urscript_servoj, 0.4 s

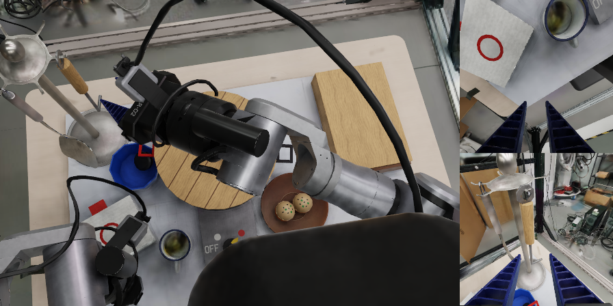R joints -41 -15 43 -103 -20 43 -75, 450 172 338, 58 76 -31, 79 -61 -2, 44. L joints -44 74 -77 -142 49 77 42, 146 235 155, -3 2 -100, -61 -79 0, 30. Camera 140 26 967, 26 -4 -96, -16 -99 0
servoj([-0.7219, -0.2622, 0.7462, -1.8031, -0.3511, 0.7558, -1.3127]) # right
rq_move(147) # right
servoj([-0.7634, 1.2969, -1.3354, -2.4721, 0.8612, 1.3442, 0.7400]) # left
rq_move(182) # left

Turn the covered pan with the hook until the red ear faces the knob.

servoj([-0.7399, -0.2626, 0.7862, -1.7791, -0.2889, 0.6731, -1.2340]) # right
rq_move(143) # right
servoj([-0.7336, 1.4086, -1.3323, -2.4882, 0.8731, 1.2644, 0.7908]) # left
rq_move(181) # left
